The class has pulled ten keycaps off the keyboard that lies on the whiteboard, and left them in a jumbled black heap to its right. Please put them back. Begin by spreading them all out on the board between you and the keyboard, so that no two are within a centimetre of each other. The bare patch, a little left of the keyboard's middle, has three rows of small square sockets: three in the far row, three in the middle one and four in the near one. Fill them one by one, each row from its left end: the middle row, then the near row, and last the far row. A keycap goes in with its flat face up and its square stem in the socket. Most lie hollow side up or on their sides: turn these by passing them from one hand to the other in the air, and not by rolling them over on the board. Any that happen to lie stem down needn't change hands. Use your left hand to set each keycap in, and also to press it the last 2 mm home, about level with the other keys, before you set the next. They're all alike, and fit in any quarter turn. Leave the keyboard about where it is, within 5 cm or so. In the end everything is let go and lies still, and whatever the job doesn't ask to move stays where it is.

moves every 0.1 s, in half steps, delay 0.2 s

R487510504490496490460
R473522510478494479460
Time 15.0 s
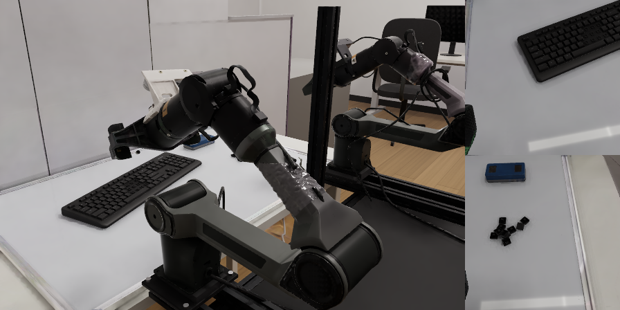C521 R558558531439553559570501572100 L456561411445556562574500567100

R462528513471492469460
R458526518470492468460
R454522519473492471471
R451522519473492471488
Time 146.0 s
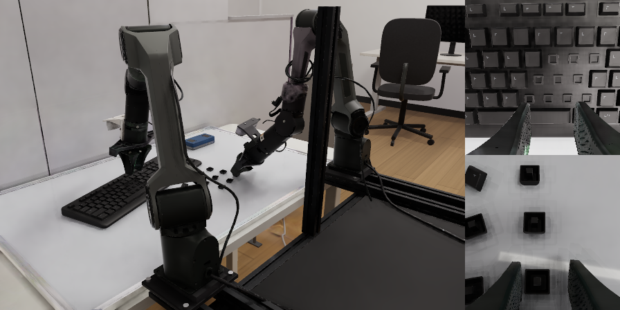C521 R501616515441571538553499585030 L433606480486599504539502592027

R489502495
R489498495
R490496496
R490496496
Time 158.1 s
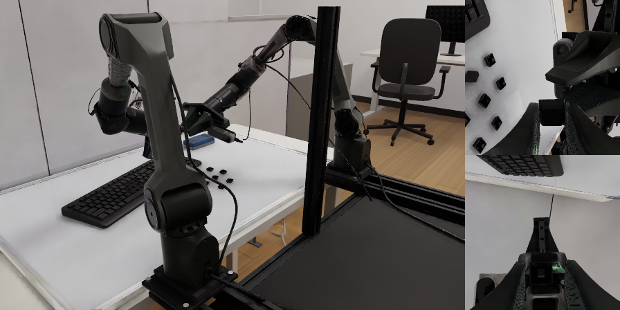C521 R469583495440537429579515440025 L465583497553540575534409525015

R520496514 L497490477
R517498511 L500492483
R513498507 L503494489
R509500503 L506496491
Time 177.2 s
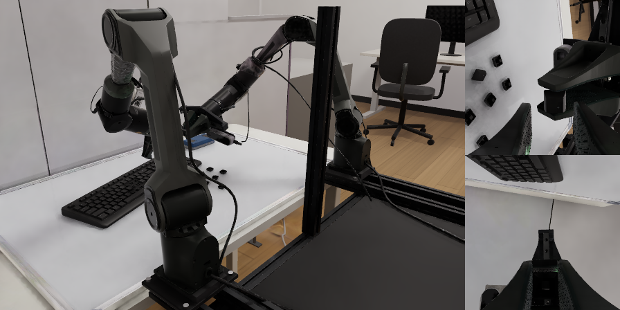C521 R468585493440539430579514440016 L464583495547543577533410529026

L500494500
L500496500
hold
hold
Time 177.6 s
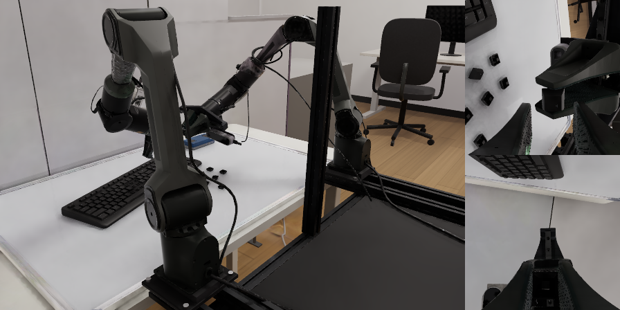C521 R468585493440538430579514440016 L465582495548542577533410529026

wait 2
L503504506500502500500
L506506511500504500500
L506506514
L505508518500504500500
L503510520500504500500
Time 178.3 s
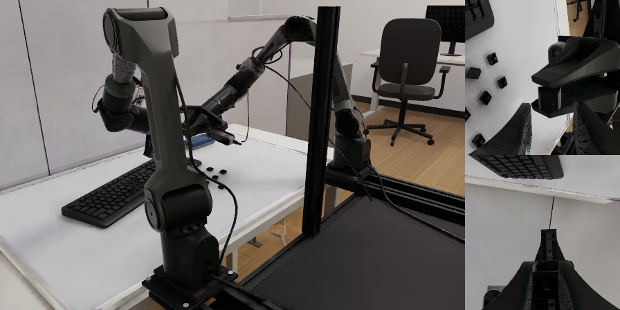C521 R468585493439538430579514440016 L466582496548542577534410528026

L503510520500506500500
L502508516
L499506510
L499504507
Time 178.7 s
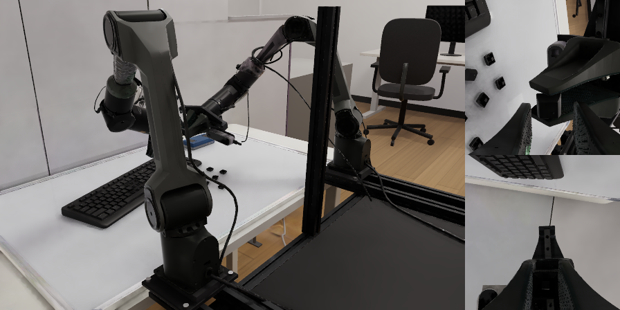C521 R468585493439538430579514440016 L467583498550542576534410527026

L497504506
L497506506
L497506506
L499506504
hold
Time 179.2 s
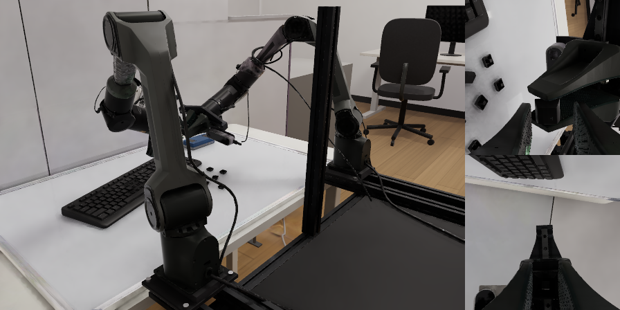C521 R468585493439538430579514440016 L467583499551542576534410527026

hold
hold
hold
hold
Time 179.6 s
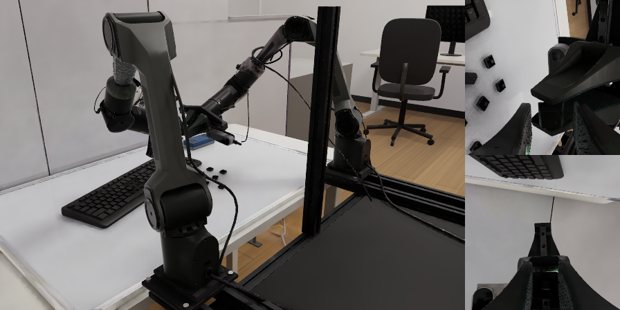C521 R468585493439538430579514440016 L467584499551542575534410527026

L500500500500498500483
L500500500500498500483
L499500499500500500491
L499500499500500500494
L500498500500498500494
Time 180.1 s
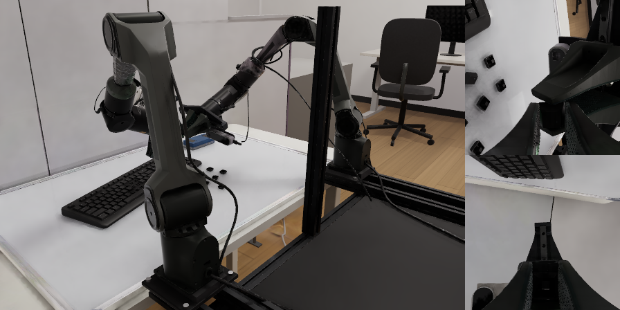C521 R468585493439538430579514440016 L467584499551542575535410527015

L500500500500500500494
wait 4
R500500500501500499514
R500500500501500499508
hold
hold
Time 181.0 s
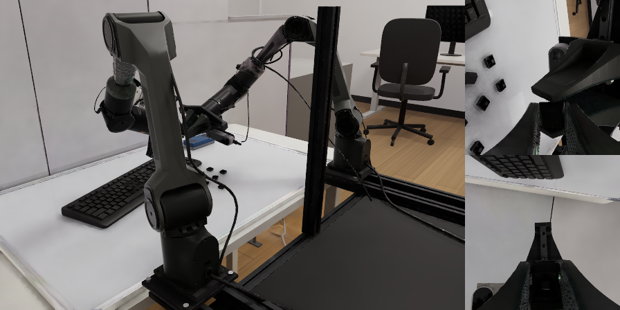C521 R468585493439538430579514440022 L467584499551542575534410527015

hold
hold
hold
R506494508 L493494490
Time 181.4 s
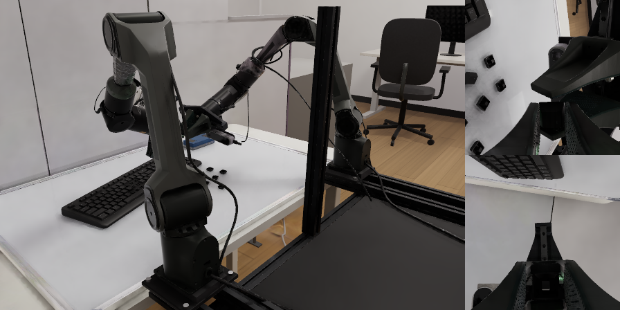C521 R468585493439538430578513439024 L467584499551542575534410527015

R513490515 L490490482
R516486518 L487488479
R516486518 L486488478
R517486514 L488490478
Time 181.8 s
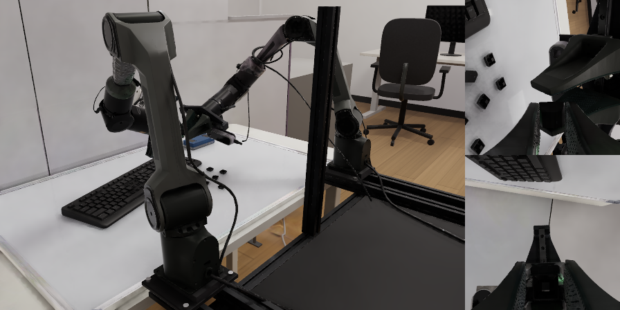C521 R468585494440539430579514440024 L467583498551542575535410526015

R519488512 L490490479
R519490512 L490490479
R520492511 L490490479
R517494508 L494492483
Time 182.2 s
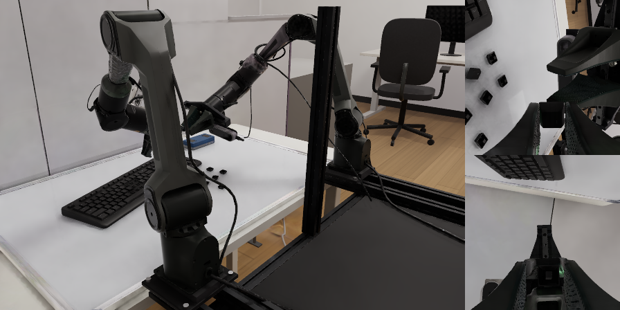C521 R470583497439539431579515440024 L465582496551542575535410526015

R513494504 L497494489
R511496500 L498496493
R510496498 L498498493
R507496498 L498498493
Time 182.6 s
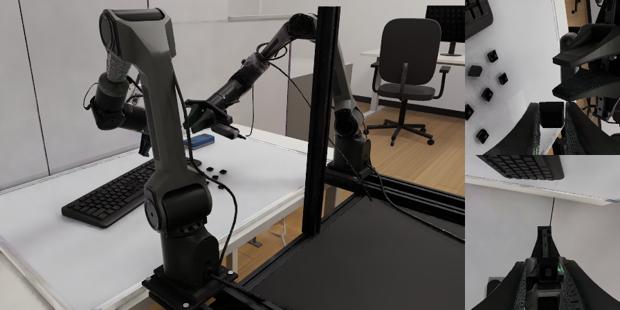C521 R471582498440539431579515440024 L464581494552542575535410526015

R507498498 L498498493
R507498498 L500498494
R506498500
hold
